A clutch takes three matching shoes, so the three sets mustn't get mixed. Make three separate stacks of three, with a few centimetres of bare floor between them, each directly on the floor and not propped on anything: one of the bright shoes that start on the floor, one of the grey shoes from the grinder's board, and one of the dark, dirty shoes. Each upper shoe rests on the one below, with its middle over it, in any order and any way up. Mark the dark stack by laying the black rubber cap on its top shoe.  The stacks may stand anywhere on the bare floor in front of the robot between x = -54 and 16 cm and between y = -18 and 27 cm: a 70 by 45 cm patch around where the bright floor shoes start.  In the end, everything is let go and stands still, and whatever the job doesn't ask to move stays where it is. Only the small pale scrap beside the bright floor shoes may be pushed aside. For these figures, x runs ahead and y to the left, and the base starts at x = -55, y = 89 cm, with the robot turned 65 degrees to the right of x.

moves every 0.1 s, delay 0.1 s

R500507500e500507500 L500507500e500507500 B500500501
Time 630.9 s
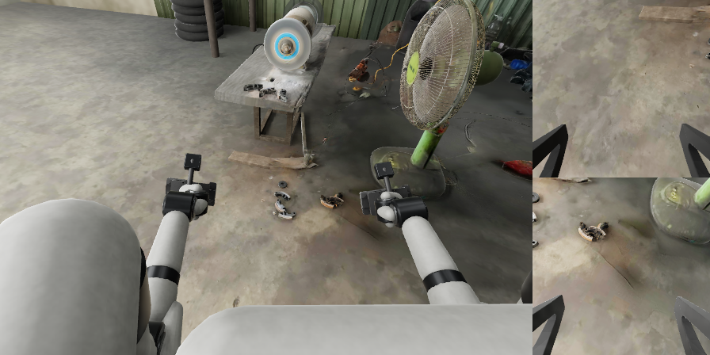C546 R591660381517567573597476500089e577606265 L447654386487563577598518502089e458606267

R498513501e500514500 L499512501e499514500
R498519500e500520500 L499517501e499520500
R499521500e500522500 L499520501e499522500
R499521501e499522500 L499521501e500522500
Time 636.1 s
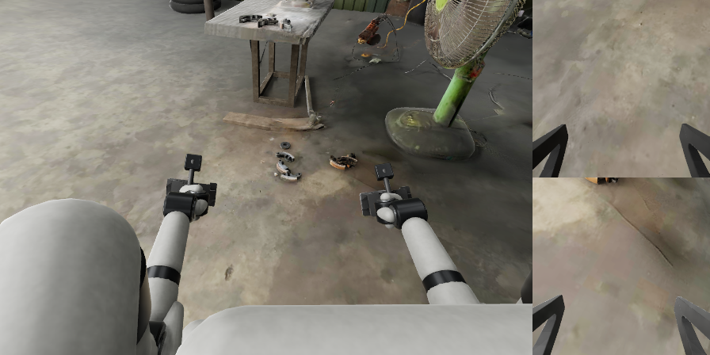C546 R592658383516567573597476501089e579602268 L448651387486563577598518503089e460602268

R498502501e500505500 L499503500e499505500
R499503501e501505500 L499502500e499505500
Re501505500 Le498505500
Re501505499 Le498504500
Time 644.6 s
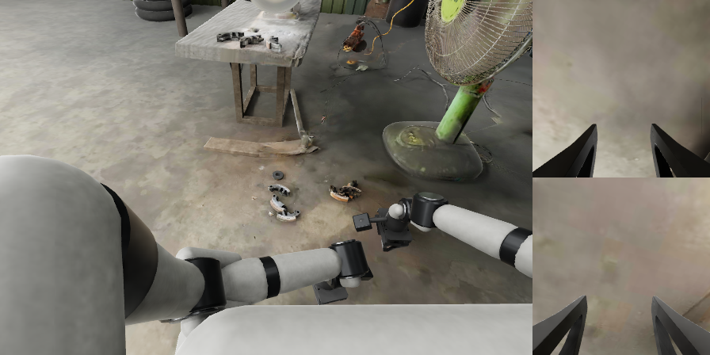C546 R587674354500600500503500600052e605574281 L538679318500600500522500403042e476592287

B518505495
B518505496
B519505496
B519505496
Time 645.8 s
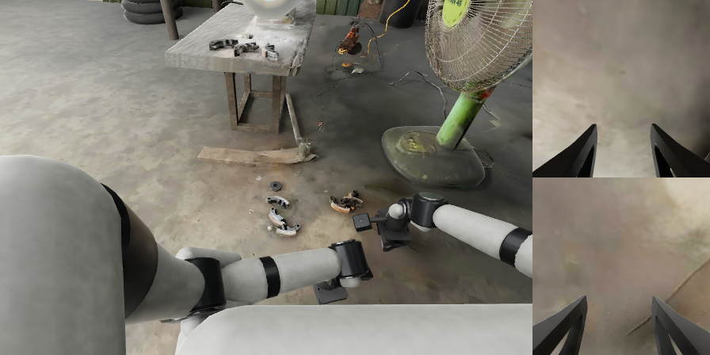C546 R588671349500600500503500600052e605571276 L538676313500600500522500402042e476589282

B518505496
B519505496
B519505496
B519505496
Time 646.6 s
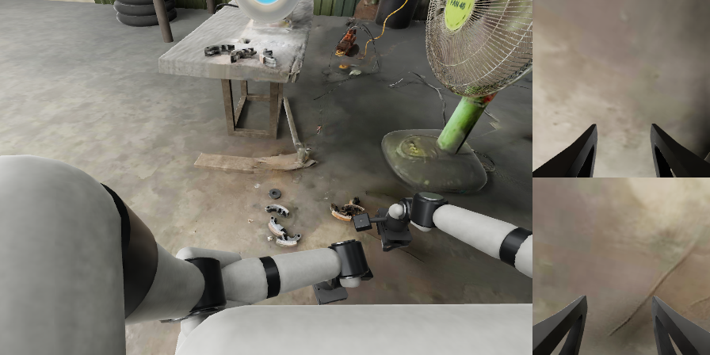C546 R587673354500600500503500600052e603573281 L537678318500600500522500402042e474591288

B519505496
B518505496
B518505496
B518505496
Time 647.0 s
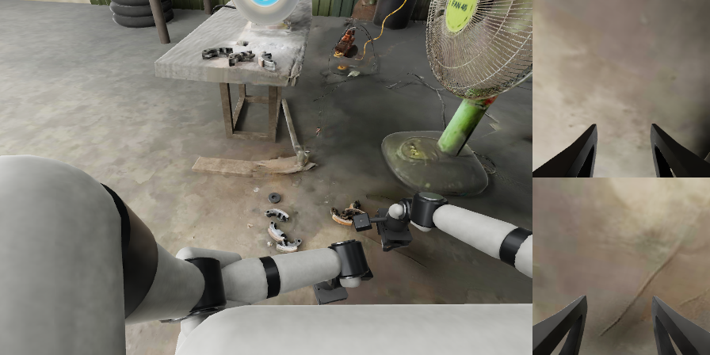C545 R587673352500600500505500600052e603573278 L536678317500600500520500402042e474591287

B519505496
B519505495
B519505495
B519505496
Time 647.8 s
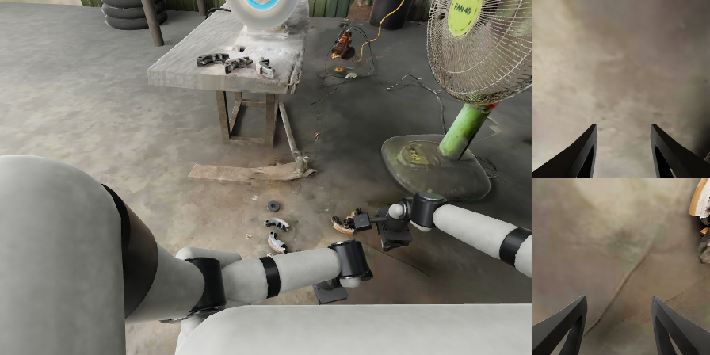C546 R586673351500600500504500600052e602573277 L536678316500600500521500402042e473591286

B518505495
B518505495
B518505496
B519505496
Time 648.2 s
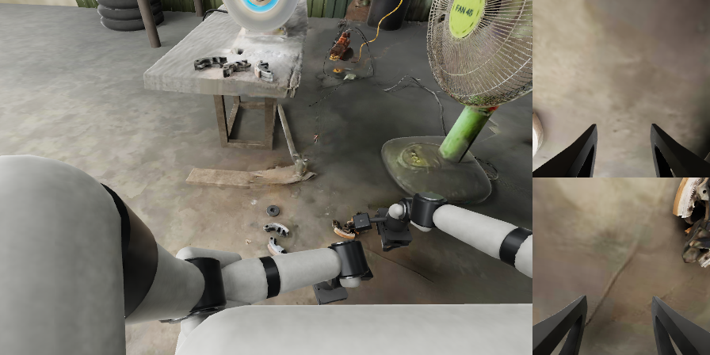C545 R588672353500600500505500600052e604572280 L538677318500600500520500402042e475590288

B519505496
B519505496
B519505495
B519505495
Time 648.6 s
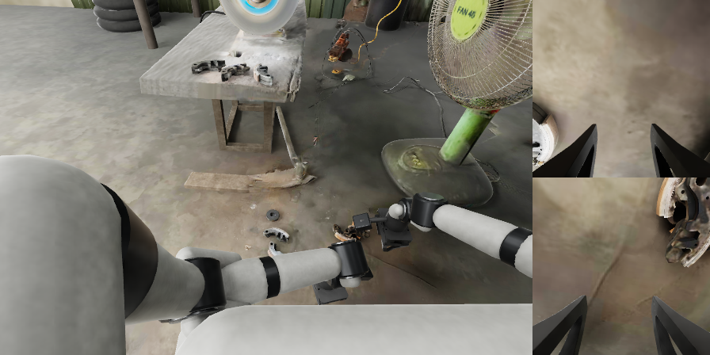C546 R582674352500600500504500600052e598574278 L531679316500600500520500402042e469592286

B519505496
B519505496
B518505496
B518505496
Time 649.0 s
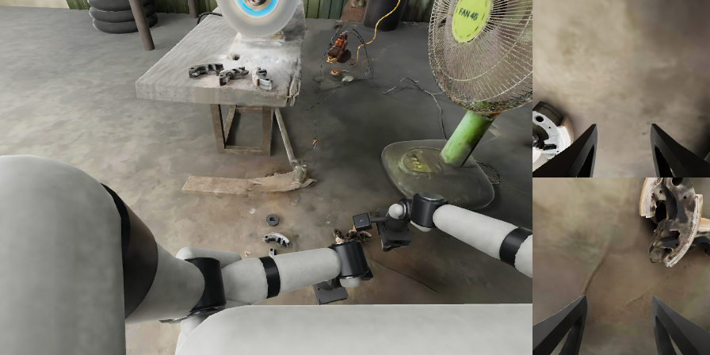C546 R585673348500600500504500600052e601573274 L535678312500600500521500402042e472591282

B518505495
B518505495
B519505495
B519505496
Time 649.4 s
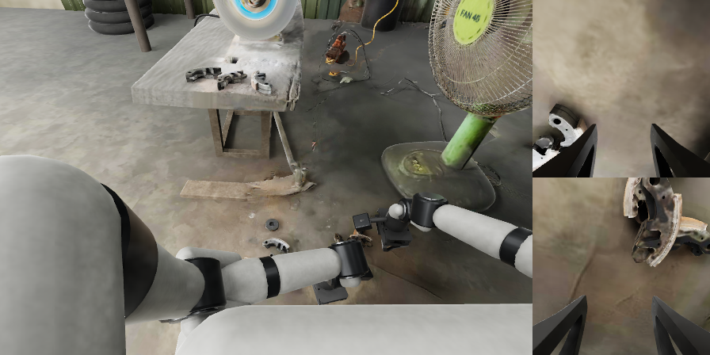C546 R588675353500600500504500600052e604575280 L538680318500600500521500402042e475593287

B519505496
B519505496
B519505496
B518505496
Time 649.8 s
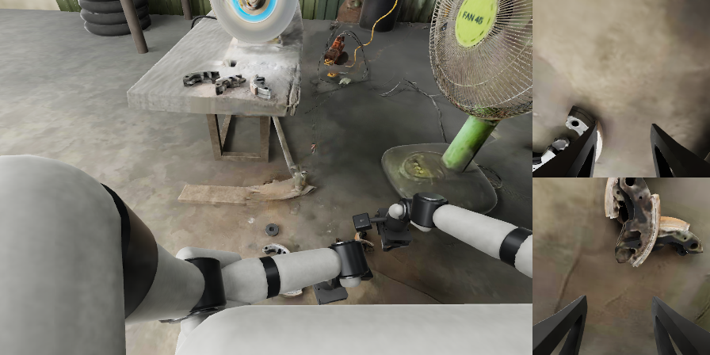C546 R585673349500600500504500600052e601573276 L535678314500600500521500402042e472591284

B518505496
B518504496
B519504495
B519504495
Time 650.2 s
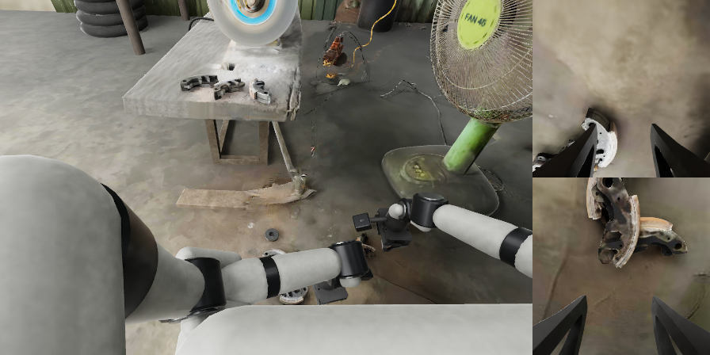C546 R586675351500600500503500600052e603575278 L536680315500600500522500402042e474593284

B519504495
B519504496
B519504496
B514503497
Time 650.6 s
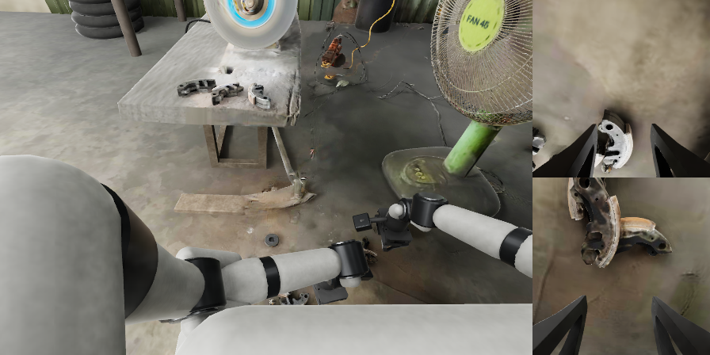C546 R591677350500600500504500600052e608577277 L541682315500600500521500402042e479595284

B509502499
hold
hold
hold
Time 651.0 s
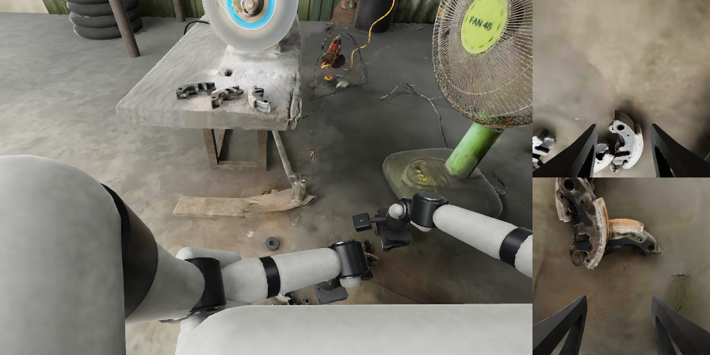C547 R588675351500600500503500600052e605575277 L538680315500600500522500402042e476593284

hold
L494504497
L488507495
L481510493500501500500
L481511493
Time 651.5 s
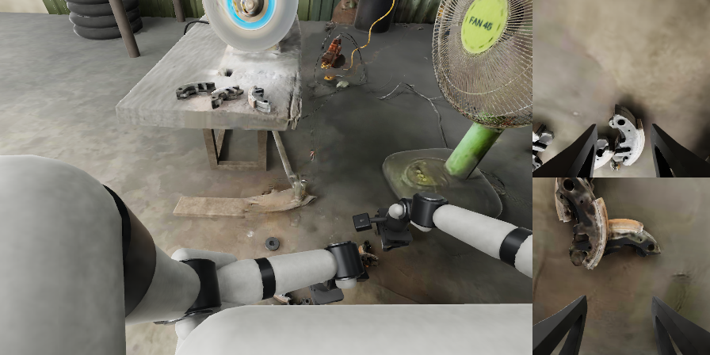C547 R588675351500600500503500600052e605575277 L535682315499600500522500402042e474594284

L482512491
L482512489
L485511491500501499500
L487509493
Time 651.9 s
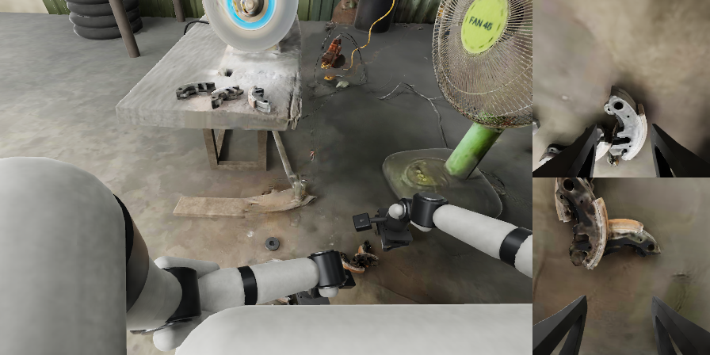C547 R588675351500600500503500600052e605575277 L527686312499600500521500402042e467595281

L494505495
L499502497
L503501498
L504500499
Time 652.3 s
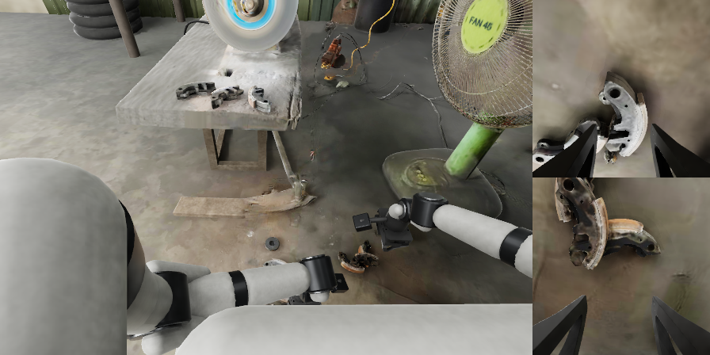C547 R588675351500600500503500600052e605575277 L524687311499600500521501402042e465595280

L503500498
L503500498
L502501499
L501502499
L500502499
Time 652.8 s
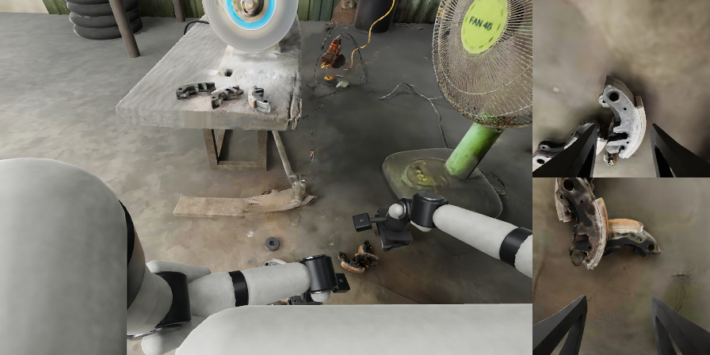C547 R588675351500600500503500600052e605575277 L525687311500600501520501402042e465595280

hold
R489502495 L501503497
R477503490 L501504496
R468505486499498501500 L501507497
R467507485 L500510499
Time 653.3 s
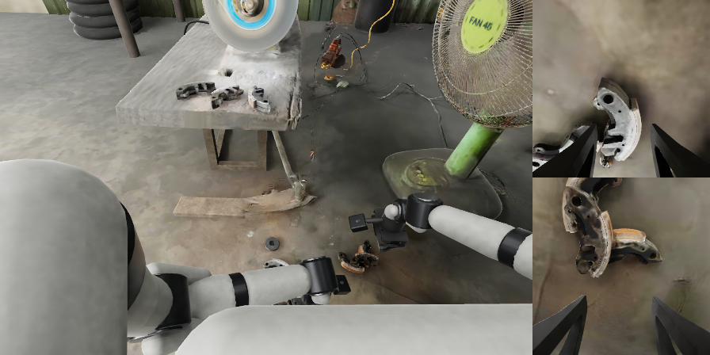C547 R584675349501600500503500600052e605576277 L526688309501600500520500402042e465596279

R475519489 L499511501
R482530492 L501509503
R493530495 L501508504
R498524495 L501507504
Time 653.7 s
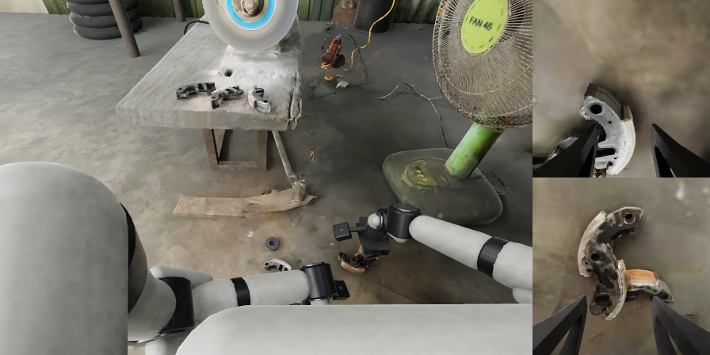C547 R575682346500600500502500600052e601580277 L525692308501600499519499402042e466596278

R501515501 L500504504
R501511503 L500501504
R500507502501500500460 L500500504501500500460
R500505499501500500460 L500500504501500500460
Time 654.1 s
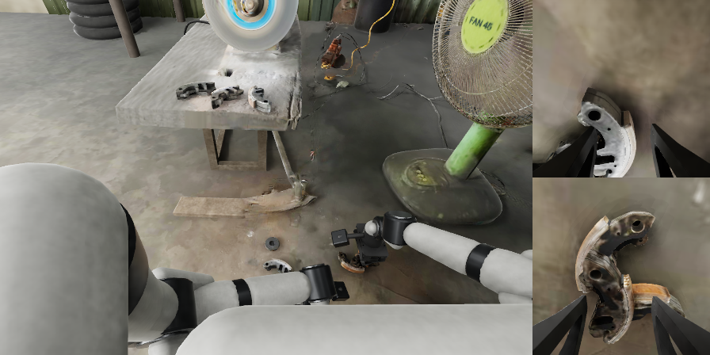C547 R575687345500600500502500600045e598583277 L525693308500600500519500402036e467597278

R501503499501500500461 L500501503500500500471
R501502500500500500469 L500501503500499500471
R501503500500500500469 L500500504501499500471
R501502500500500500469 L500500503
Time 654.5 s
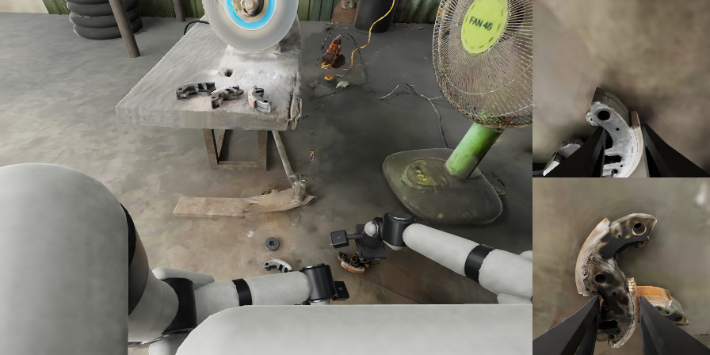C547 R574687345500600500502500600031e598583277 L526693308501600500520500402029e467597278

R501497500 L500489502
R501492500 L499478502
R498485500500508500490 L497466503500513500490
R499481499500515500490 L492461506500526501490
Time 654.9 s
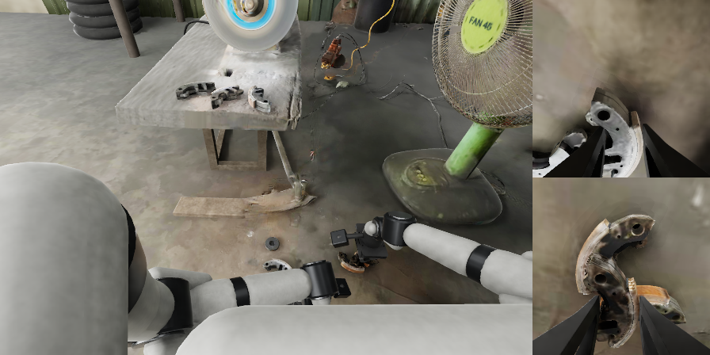C547 R574686345500600501504499600031e599583277 L526688308501600500517500402029e464594280

R495481498499521500490 L483468514501534501490
R493483498499524500490 L479475524503536501490
R489487499500525501490 L474486525503537502490
R482491499500524501490 L475491524502537501490
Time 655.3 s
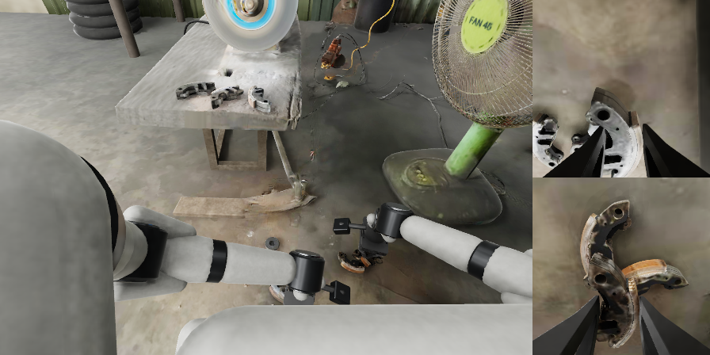C547 R575678345503600500533499594031e600583276 L522677311502600499470499405029e457577292

R478496498500521502490 L473497523501536501490
R478499499500518502490 L470501524502535502490
R485502500500512501490 L475506519502525502490
R488504500500508501490 L484508512501517502490
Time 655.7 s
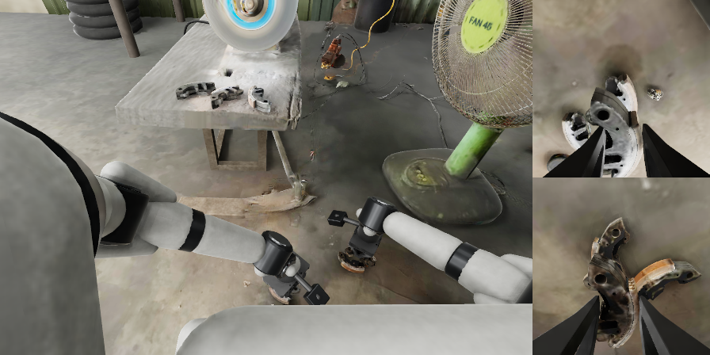C547 R569677344502600500558499582031e595589276 L513677318502600500428501430029e453564297

R494503500500504501490 L493506504500508501490
L499502501500503500490
hold
hold
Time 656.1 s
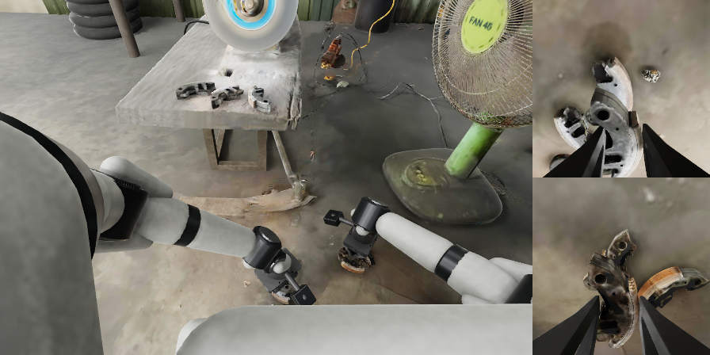C547 R566678343501600500561499579031e592591276 L509679320501600499422500438029e453563297

hold
hold
R498505501 L503508499
R494511501500499500490 L506516496
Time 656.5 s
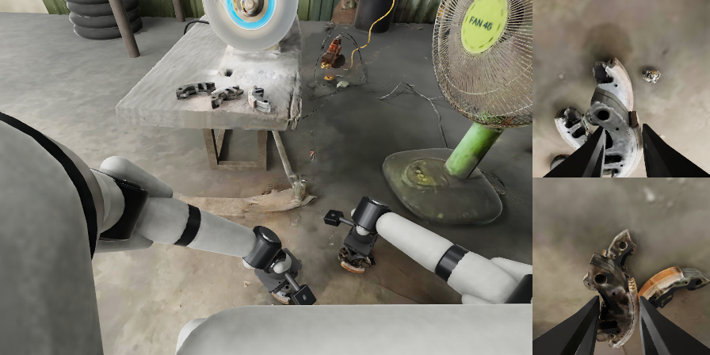C547 R566678343501600500562500579031e592591276 L510679320501600500421500438029e454563297

R494514502 L505519495
R494513502 L504518493
R498511501 L502512498
R500508501 L502508501
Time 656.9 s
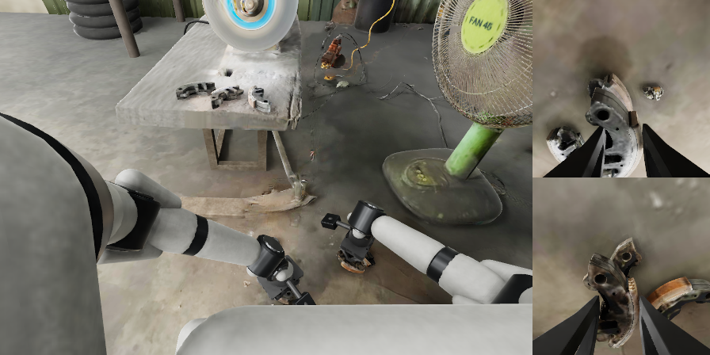C547 R565683343500600499561500579031e589592276 L511685318500600499421499439029e456567297

R499504502501499500518 L503504501501500499521
R499501503501499500518 L503502501501500500521
R499500503501499500517 L502501500500500500519
R499500502
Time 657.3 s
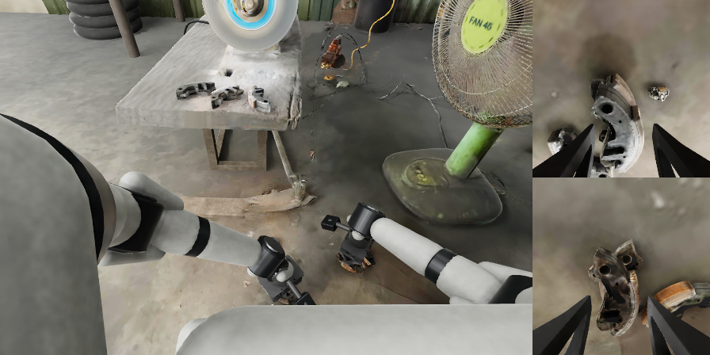C547 R565684343500600500561500579046e588593276 L511686319500600500420500440047e457568296

L498502500
L498502500
L498502500
R499496500 L499486500
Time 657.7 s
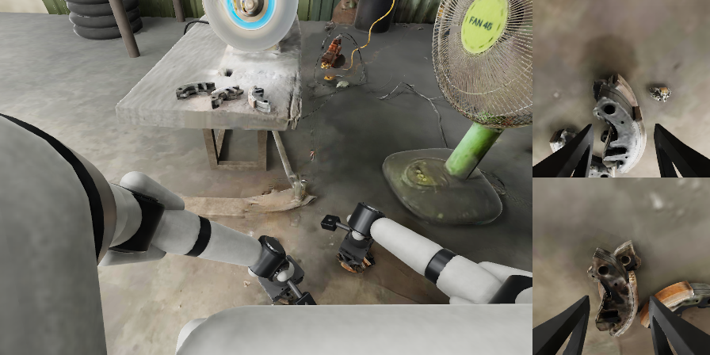C547 R565684344500600500561500579047e589593276 L511686319500600500420500440048e456567297

R499492500 L499470500500498499500
R503487502501506501500 L495446502500493499500
R509486501501512502500 L486433506501489499500
R512488506503519504500 L480426507502486498500
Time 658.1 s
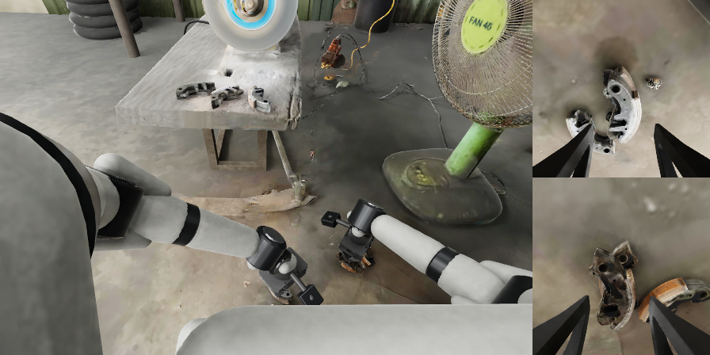C547 R565680345499600502565499576047e589593275 L512671318503600500424502435048e450559297

R514496503503522504500 L476425508502484498500
R511503500503523505500 L475425509503482497500
R504504501504523506500 L475427509504482496500
R505503503505524505500 L474428507505481494500
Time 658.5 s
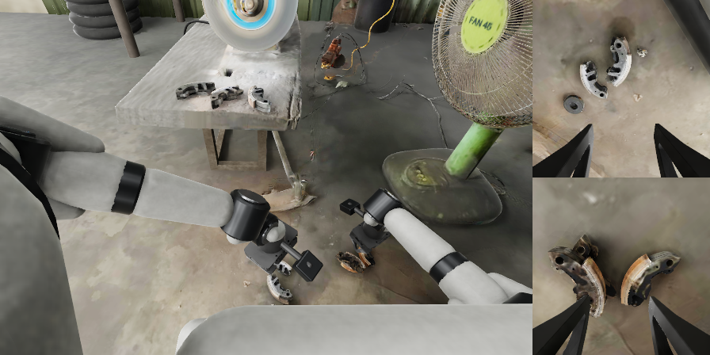C547 R573677349497600509585497553047e587598271 L505642320508600503440507420048e437539291

R506504503505523505500 L474426508506480494500
R504505503506522505500 L474426508506480494506
R505506504506522504500 L475428508505480493506
R503508504505519503500 L475430507504480493500
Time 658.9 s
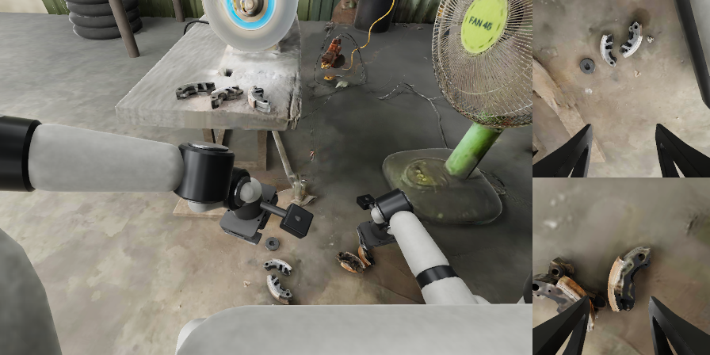C547 R578677351498598520598498522047e576605267 L497612322515598512464517408052e425521275

R501510504504516502500 L475430506503479494500e492460449
R499510502502511502500 L475428507501479494500e499462451
R498511499501507501500 L476423513501480494500
R498507499501503501500 L478426520499481495500
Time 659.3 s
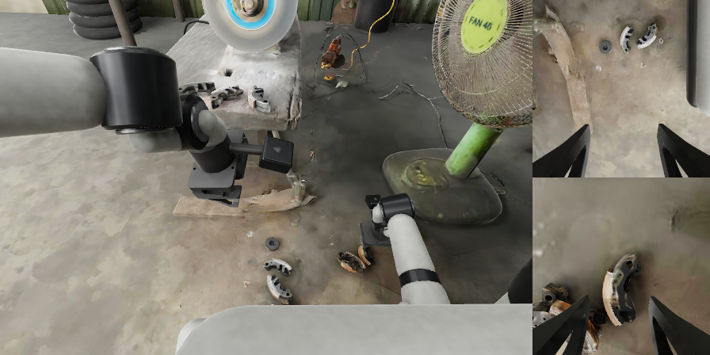C547 R580680354500597526600499502047e566608267 L488584325520596519493521403053e422507258

R498504498 L480434523496481495500
R499503498 L485449543493481496500
R499502498 L493462556490482495500
R499502499 L505485566489485495500
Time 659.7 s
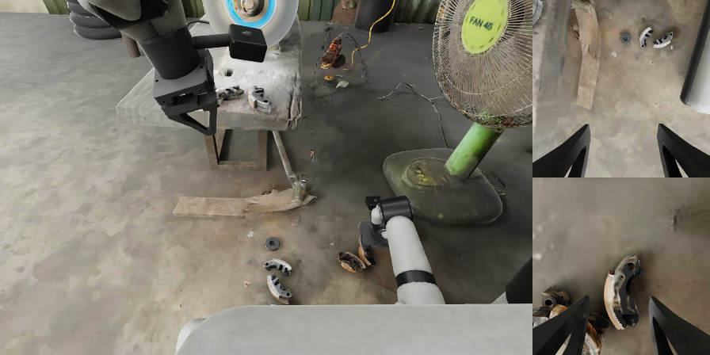C547 R580681354500596526600500500047e564608267 L479558340521596520522516404053e425501257

R499502498 L511505566489487496500
L514516568491488497500
L514515567493488497500
R500502499 L513514551496492498500
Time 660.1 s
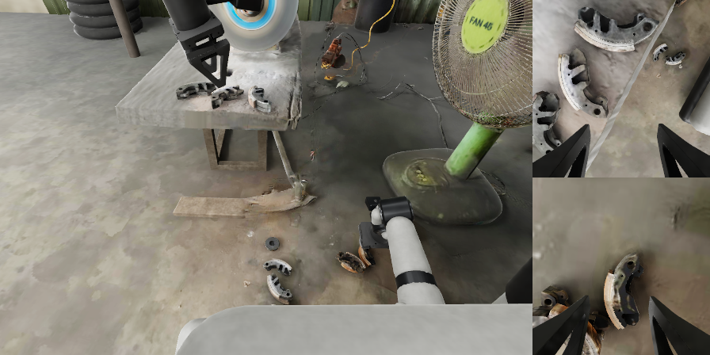C547 R580681353500597526600500500047e564608267 L480557368522597513542503409053e437506282

L513517532498496498500
L510514513
L503507504
hold
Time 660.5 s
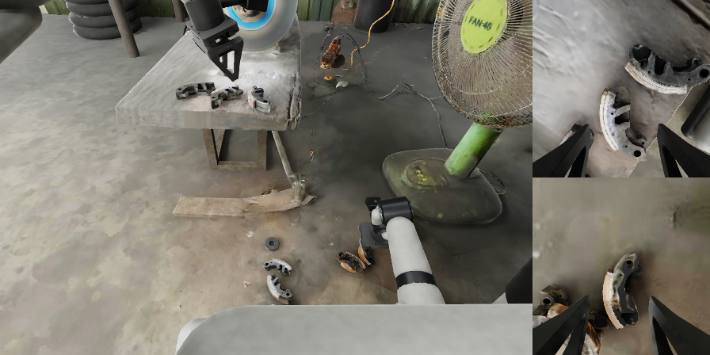C547 R580681353500597526600500500047e564608267 L483562380523597512548499412053e446510293

hold
hold
R500512501 L497512504500496500500
R500524502 L492525507500492500500
R499526500 L493530504499493500500
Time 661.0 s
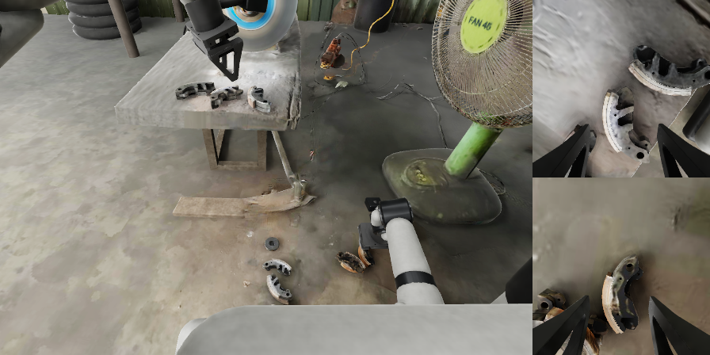C547 R580684353500596526600500501047e564608267 L482563382523596515550501414053e446511293

R498519501 L499528498498498500500
R499510505 L502518498
R500507506 L502512498
R500504503500500499460 L501508498499500500460
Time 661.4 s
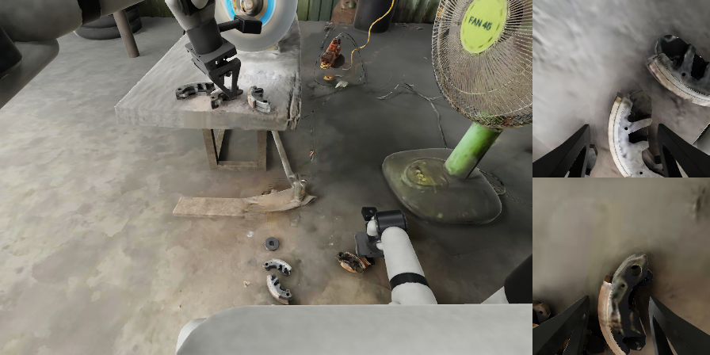C547 R579692352499597525600500500047e562608269 L480572382522597514554500416053e445516295

R500501502500500499460 L502505498499500500460
R500498503500500500466 L501504498499500500460
R500499503500500500467 L500503499499500500468
R500498503500500500467 L500503499500499500468
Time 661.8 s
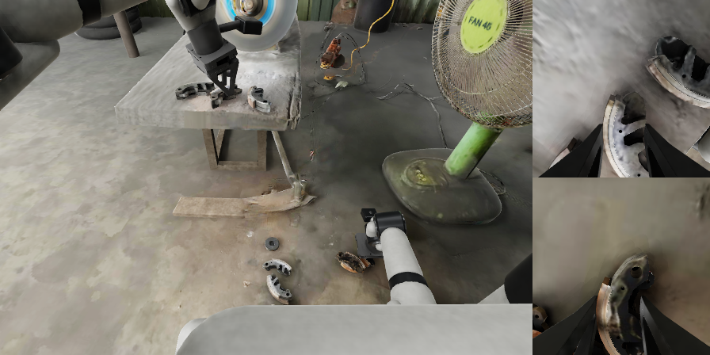C547 R579693352500597525600500500033e562607270 L480572382522596515554501416032e445516295

R500498503501500499467 L501503499500500500468
R500494503 L500488497
R499490501 L500473496
R500478501 L489469473501501500490
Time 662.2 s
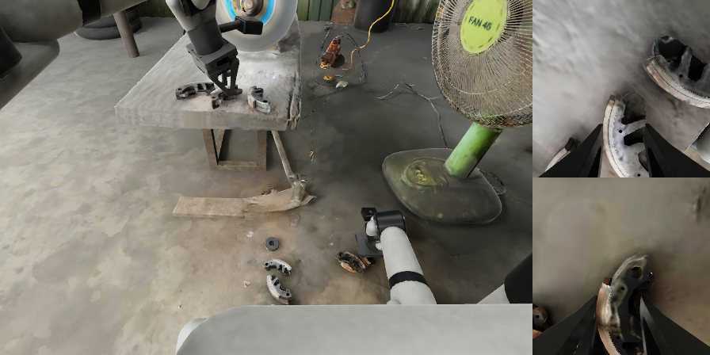C547 R579692352500597525600500500033e563608269 L481571381522597513553499415032e443515293

R498470500 L477470452504502500490
R499467498500492500490 L466483435505502501490
R497468497500485501490 L457493432507501502490
R497476494499479500490 L459500432508502502490
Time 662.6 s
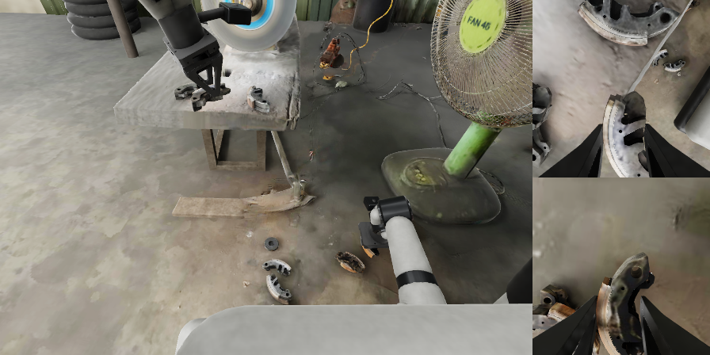C547 R578679353498597526600500506033e567608266 L475563361524596516549502413032e431508277

R500482490499477499490 L462504436510503502490
R496486488499475499490 L463525447510503503490e482495424
R495486489500474499490 L465542456509504504490
R492491488501473499490 L468561471505504504490
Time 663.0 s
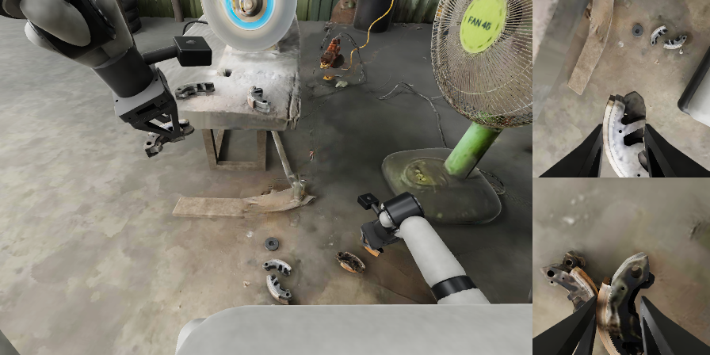C547 R576673349490597523593501537033e584604261 L462568337522594527542515411032e420505248

R492495486500474499490 L474570479501504503490
R490499484500475500490 L481568492501505503490
R489499484500475500490 L483568497500505502490
R491501485500478499490 L483572501498505501490
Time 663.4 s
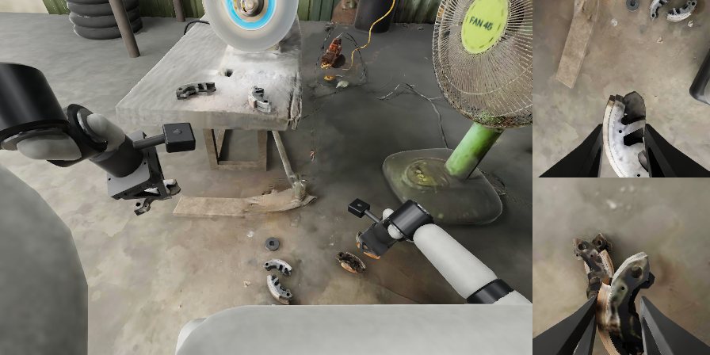C547 R572671344483597519574500567033e597597259 L453596329520594527535519408032e418509243

R491504486499482499490 L487576501496506500490
R495505492500488500490 L489577500494507500490
R497504497500491500490 L490574500494507499490
R499504498500495499490 L490575500494506499490
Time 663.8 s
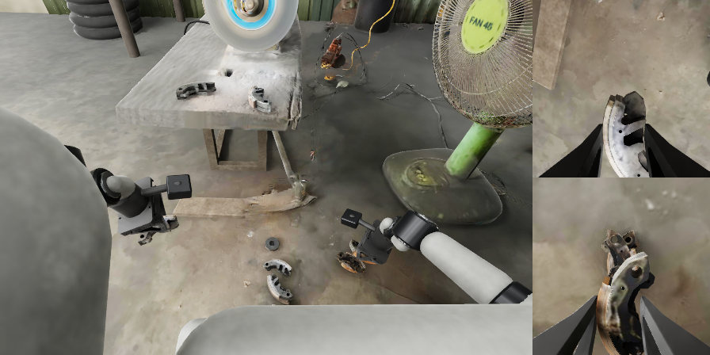C547 R568672340479597514557500582033e603592258 L446625330521596520528513405032e415521255

R500502498 L490576502494506498490
L492574504494506498490
L494572502494506497490
L498572500495506497490
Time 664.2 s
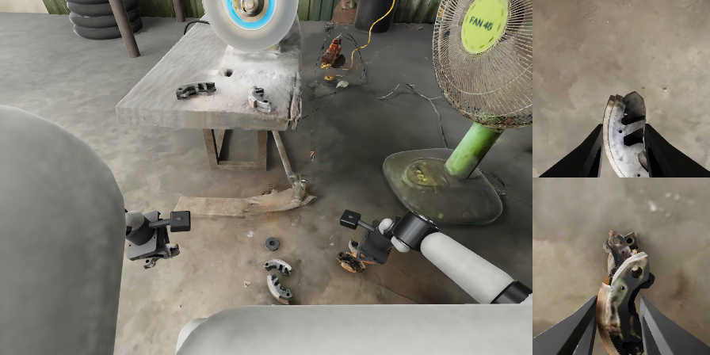C547 R568672340479597514555500583033e603592258 L440654330523597510521505402032e416540266

L498573501496505498490
L503559499498503498490
L508543500499502498490
L508520501
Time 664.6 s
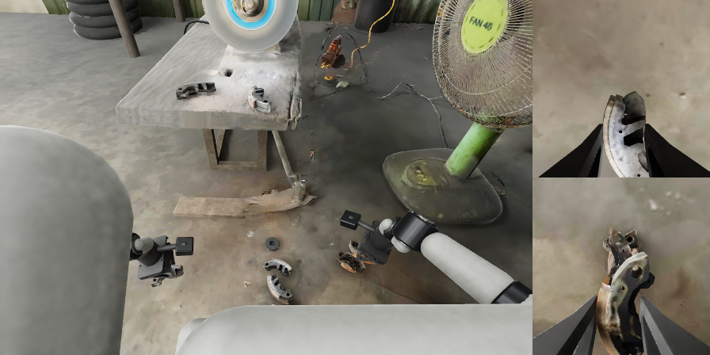C547 R568673340479597514555500583033e603592258 L438680328525597503516499401032e421560273

L503503508
L500496507
L500496507
L500496507
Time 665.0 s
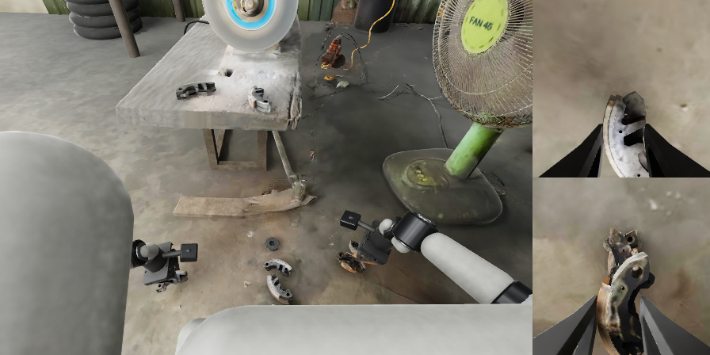C547 R568673340479597514555500584033e603592258 L439684328526597503516499401032e423565274

L500497506
L500498503
hold
hold
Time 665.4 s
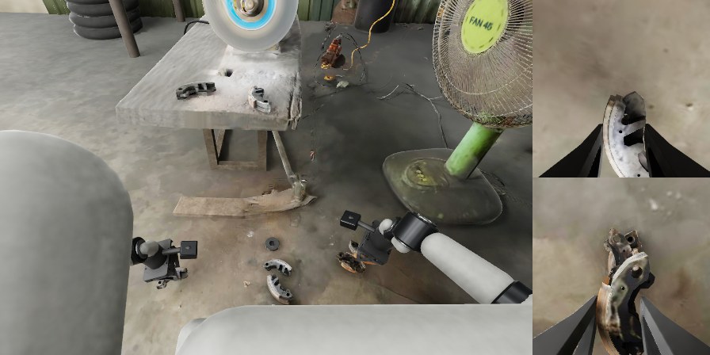C547 R568673340479597514555500584033e603592258 L439683330526597504515500401032e423564274

hold
hold
R495503504 L506503501500502500490
R490505509 L513504502500503500490
R489512510 L517510502500504499490
